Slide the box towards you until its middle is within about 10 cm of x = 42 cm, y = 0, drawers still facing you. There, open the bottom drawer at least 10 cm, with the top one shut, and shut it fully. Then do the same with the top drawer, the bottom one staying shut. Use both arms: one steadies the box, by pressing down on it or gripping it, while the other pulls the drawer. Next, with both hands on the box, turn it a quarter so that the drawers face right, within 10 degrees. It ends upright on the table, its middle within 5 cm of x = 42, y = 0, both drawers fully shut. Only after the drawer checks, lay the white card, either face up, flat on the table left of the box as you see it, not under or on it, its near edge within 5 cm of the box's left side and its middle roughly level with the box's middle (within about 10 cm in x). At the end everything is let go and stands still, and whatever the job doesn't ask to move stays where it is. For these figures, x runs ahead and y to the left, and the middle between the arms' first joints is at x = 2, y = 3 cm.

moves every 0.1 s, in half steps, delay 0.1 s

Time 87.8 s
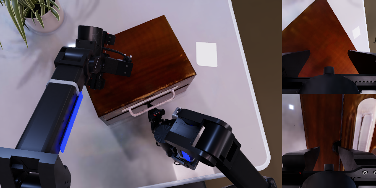C576 R512704291459544580483410541044 L475669324508588547528452583091

R512502503 L504522491494502499500
R510502502 L504522491494502499500
R510502502 L504522491494502499500
R509504509503504497500 L504522491494502499500
R507506514507506499500 L504522491494502499500
R508504517509506500500 L504522491494502499500
R507502518511506500500 L504522491494502499500
R507502518511506500500 L504522491494502499500
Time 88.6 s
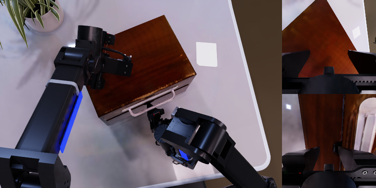C576 R511705292459541581485409538044 L475669324508588547528452583091

R508502517509506500500 L504522491494502499500
R507502518507506499500 L504522491494502499500
R507504518505506498500 L504522491494502499500
R508504517503504497500 L504522491494502499500
R505502518502504496500 L504522491494502499500
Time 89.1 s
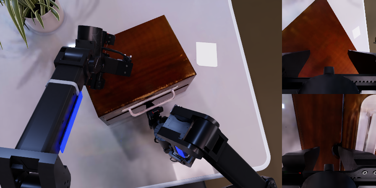C576 R510706295459536584487407534044 L475669324508588547528452583091

R504502519 L504522491494502499500
R503502517 L504522491494502499500
R502502521 L504522491494502499500
R500500500500500500500 L504522491494502499500
R500500500 L505522489492502499500
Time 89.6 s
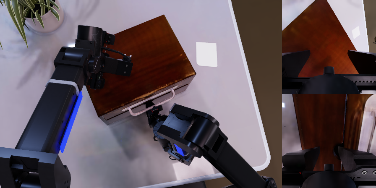C576 R510707296459537584486407534043 L474669324508587548528452583091

R503498503 L507520490494502499500
R503500503 L507520490494502499500
R505500504 L505520489494502499500
R513522499498504490500 L505522489492502499500
R522544495495506482500 L505520489492502499500
R527552488489504475500 L507520490494502499500
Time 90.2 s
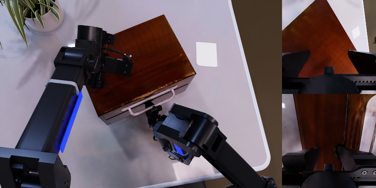C576 R509708297460537584486407534043 L474669324508587548528452583091

R533556480486502472500 L505520489494502499500
R534552473482500472500 L505520489494502499500
R535550470479500473500 L505520489494502499500
R541548457472498470500 L505520489494502499500
R545544448466496469500 L505520489494502499500
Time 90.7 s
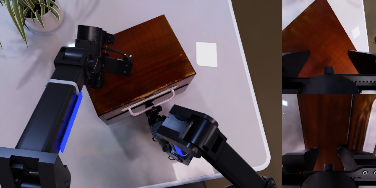C576 R510709295462541583484409537045 L474669324508587548528452583090

R552540433460494467500 L505520489492502499500
R556536424458494466500 L505520489492502499500
R558530414459494469500 L507520490494502499500
R559524408461494474500 L507520490494502499500
R558520405469496477500 L505520489494502499500
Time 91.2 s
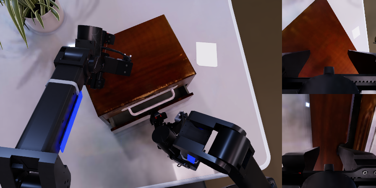C576 R516709283465562570472422555045 L474669324508588548528452583090

R552516407473498481500 L505520489494502499500
R546514422479500484500 L505520489494502499500
R537512436483500488500 L505520489494502499500
R525512459489498491500 L506522487492502499500
R517512477491498491500 L506522487492502499500
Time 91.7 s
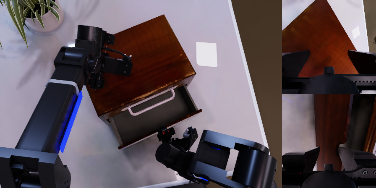C576 R523709268469572562468431565044 L474669324508587548528452583090

R513512486492496492500 L505520489494502499500
R513512486492496492500 L507520490494502499500
R513512486492496492500 L505520489494502499500
R513512486494496493500 L505520489492502499500
R512512488494496493500 L505520489492502499500
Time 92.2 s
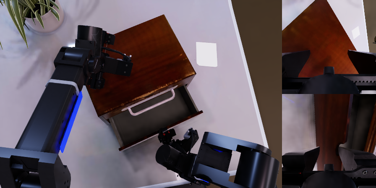C576 R524709267470573561468432566044 L474669324508587548528452583090

R512512488494496493500 L505520489494502499500
R512514488495496491500 L505520489494502499500
R512512488494496493500 L507520490494502499500
R512512488494496493500 L507520490494502499500
R512512488492496492500 L505520489494502499500
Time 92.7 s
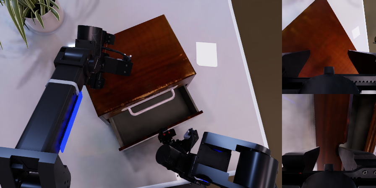C576 R524709267470573561468432566044 L474669324508587548528452583090

R504492502497498497481 L505520489494502499500
R493474515502498501481 L505520489492502499500
R486472536507498503490 L505522489492502499500
R481476553512500503500 L507520490494502499500
R476484574522504505500 L507520490494502499500
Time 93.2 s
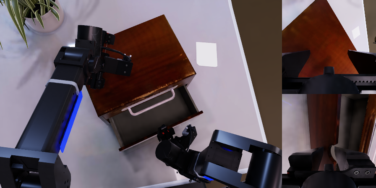C576 R521706270466572560468431565026 L474669324508587548528452583090

R467486595533508510500 L505520489494502499500
R467488593537508514500 L505520489494502499500
R475490581537508514500 L505520489494502499500
R482490564536510514500 L505520489492502499500
R487488553534510513500 L505522489492502499500
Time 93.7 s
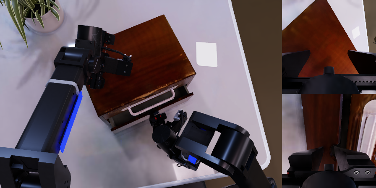C576 R513705288462554575478416549026 L474669324508587548528452583090

R492488542526508510500 L507520490494502499500
R495490540521506507500 L507520490494502499500
R496490538518506504500 L505520489494502499500
R497492536518504504500 L505520489494502499500
R502492525512504503500 L505520489494502499500
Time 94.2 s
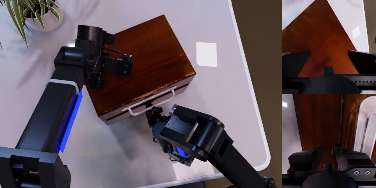C576 R509705296460538584485407535026 L474669324508587548528452583090

R507492514506504501500 L506520487492502499500
R507494514503506499500 L506520487492502499500
R507494514503506499500 L505520489494502499500
R507494514503506499500 L505520489494502499500
R507494514503506499500 L507520490494502499500
R507494514503506499500 L505520489492502499500
R507494514503506499500 L505520489492502499500
R518496488494506495521 L507520490494502499500
R529500465484506491521 L507520490494502499500
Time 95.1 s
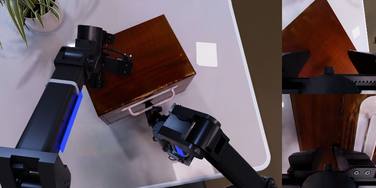C576 R509705296460536584486407533030 L474669324508587548528452583090

R538500438479506488512 L505520489494502499500
R543498427477504488500 L506520487494502499500
R545490428478506486500 L506520487494502499500
R542480435480506487500 L505520489494502499500
R533456460489506491500 L507520490492502499500
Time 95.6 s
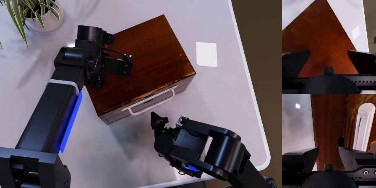C576 R515702281462552577480415548047 L474669324508587548528452583090

R528438482497506492500 L505520489492502499500
R518426499501506494500 L505520489494502499500
R513428506500504491500 L505520489494502499500
R507460523500504491500 L505520489494502499500
R501488538500504491500 L505520489492502499500
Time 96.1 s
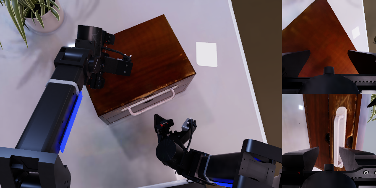C576 R516685278463554575481416551047 L474669324508587548528452583090

R495508546500502491500 L507520490494502499500
R490514548501500494500 L505520489494502499500
R493520541501500494500 L505520489494502499500
R493518536 L506522487492502499500
R497510523 L506520487492502499500
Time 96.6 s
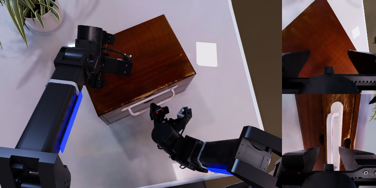C576 R514687287465556575479417552047 L474669324508587548528452583090

R504504511 L507520490494502499500
R506500505 L505520489494502499500
R506500505 L505520489494502499500
R506500505 L505520489492502499500
R507500503 L505520489492502499500
R509502504 L507520490494502499500
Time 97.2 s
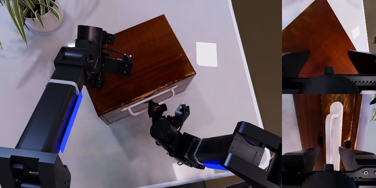C576 R512688289464556575479417551047 L474669324508587548528452583090

R509502504 L505520489494502499500
R509502504 L505520489494502499500
R509500504 L506520487492502499500
R509500504 L506520487492502499500
R509500504 L505520489494502499500
R509500504 L505520489494502499500
R509500504 L507520490494502499500
R507500503 L507520490494502499500
R505500502 L505520489492502499500
R503500503 L505520489492502499500
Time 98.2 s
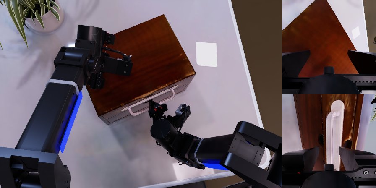C576 R513688289465556575478417551047 L474669324508587548528452583090

R504500502 L505520489494502499500
R504500502 L505520489494502499500
R504500502 L505520489494502499500
R504500502 L505520489494502499500
R504500502 L505520489494502499500
L506520487492502499500
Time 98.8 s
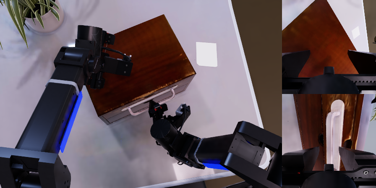C576 R513688289465556575478417551047 L474669324508587548528452583090

L505520489492502499500
R501500503500502500460 L507520490494502499500
R498502504500502500460 L505520489494502499500
R500500500500500500474 L505520489494502499500
R502500495500500500493 L506520487492502499500
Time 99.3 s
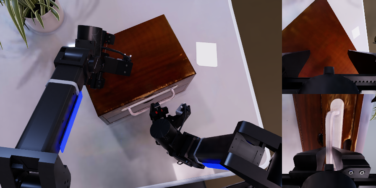C576 R514688290466556576478417551014 L474669324508587548528452583090

R512502473500500500492 L505520489492502499500
R521504453500500500492 L507520490494502499500
R531506431 L507520490494502499500
R537508416 L505520489494502499500
R537508412 L506520487494502499500
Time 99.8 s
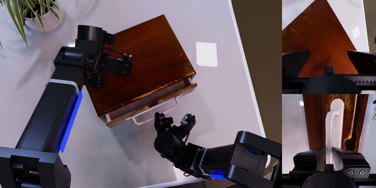C576 R518689280466556576477417551014 L474669324508587548528452583090

R536506413 L506520487494502499500
R528506432 L505520489492502499500
R518504449 L507520490492502499500
R508502473 L507520490492502499500
R501500487 L505520489494502499500
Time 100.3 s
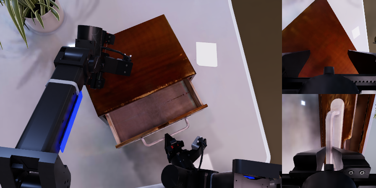C576 R526690264467556576477417551014 L474669324508587548528452583090

R498500495 L505520489494502499500
R497500497 L505520489494502499500
R497500497 L505520489494502499500
R497500497 L505520489494502499500
R497500497 L506520487494502499500
R497500497 L506520487492502499500
R497500497 L505520489492502499500
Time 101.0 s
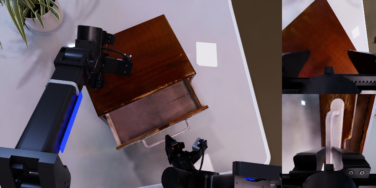C576 R526690263467556576477417551014 L474669324508587548528452583090

R497500497 L505520489492502499500
R497500497 L505520489494502499500
R496500498 L505520489494502499500
R496500498 L505520489494502499500
R496500498 L505520489492502499500
R496500498 L505520489492502499500
R496500498 L505520489494502499500
R496500498 L505520489494502499500
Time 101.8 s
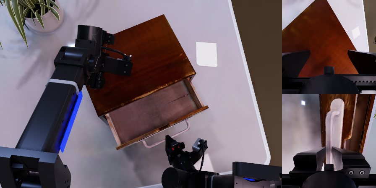C576 R526690263467556576477417551014 L474669324508587548528452583090

R496500498 L505520489494502499500
L505520489494502499500
L505520489494502499500
L505520489492502499500
L506520487492502499500
L507520490494502499500
R488496523 L505520489494502499500
R476494549 L505520489494502499500
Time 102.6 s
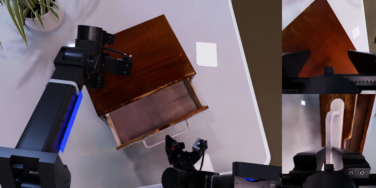C576 R526690263467556576477417551014 L474669324508587548528452583090

R463492578 L506520487492502499500
R458492593 L505520489492502499500
R461492588 L507520490494502499500
R467494573 L507520490494502499500
R477496556 L505520489494502499500
